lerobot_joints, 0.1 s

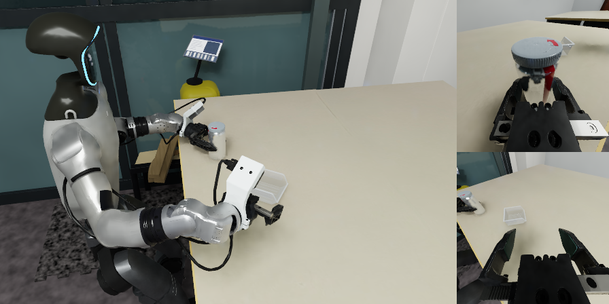R joints -30 -55 -8 20 30 30 63, 369 -242 159, 70 63 -32, 66 -75 -1, 82. L joints -8 27 7 7 -18 9 -48, 341 147 47, 75 -64 -19, -65 -76 1, 53. Camera 184 -802 689, 16 80 -57, 98 -19 0
{"right_j1.pos": -29.8, "right_j2.pos": -55.2, "right_j3.pos": -8.2, "right_j4.pos": 20.5, "right_j5.pos": 29.8, "right_j6.pos": 29.8, "right_j7.pos": 63.4, "right_grip.pos": 100, "left_j1.pos": -7.9, "left_j2.pos": 27.4, "left_j3.pos": 6.5, "left_j4.pos": 7.2, "left_j5.pos": -17.8, "left_j6.pos": 9.4, "left_j7.pos": -48.4, "left_grip.pos": 64}

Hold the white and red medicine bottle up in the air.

{"right_j1.pos": -29.8, "right_j2.pos": -55.2, "right_j3.pos": -8.2, "right_j4.pos": 20.5, "right_j5.pos": 29.8, "right_j6.pos": 29.8, "right_j7.pos": 63.4, "right_grip.pos": 100, "left_j1.pos": -7.9, "left_j2.pos": 27.3, "left_j3.pos": 6.5, "left_j4.pos": 7.2, "left_j5.pos": -17.8, "left_j6.pos": 9.4, "left_j7.pos": -48.4, "left_grip.pos": 14}
